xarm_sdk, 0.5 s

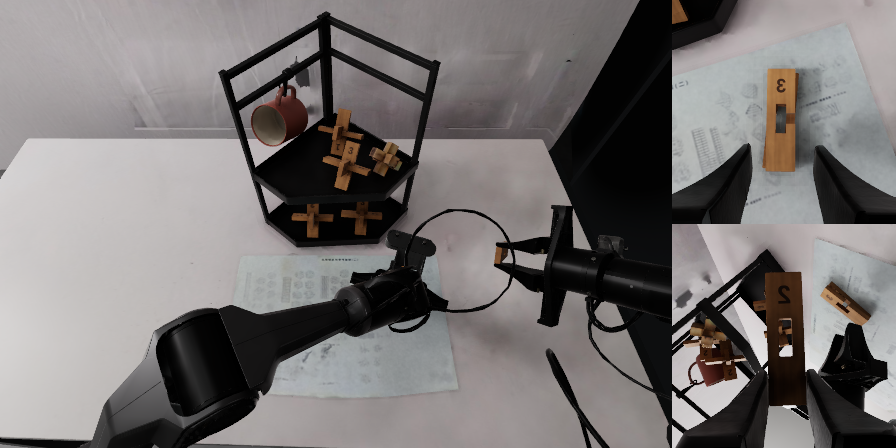R 299 -245 218, 55 58 -59, -76 5 -65, 24. L 314 -101 65, 46 -13 -88, -31 -95 -2, 40. Camera 10 2 715, 57 2 -82, 2 -100 -1
right.set_servo_cartesian([298.9, -245.4, 218.0, -132.3, 28.1, -66.7])
right.set_gripper_position(205)
left.set_servo_cartesian([313.8, -101.2, 64.7, -178.7, -28.2, -18.5])
left.set_gripper_position(339)

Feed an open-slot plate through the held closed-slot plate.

right.set_servo_cartesian([298.1, -244.6, 221.0, -131.6, 28.2, -66.3])
right.set_gripper_position(104)
left.set_servo_cartesian([313.8, -99.1, 57.1, -178.5, -28.2, -18.2])
left.set_gripper_position(342)
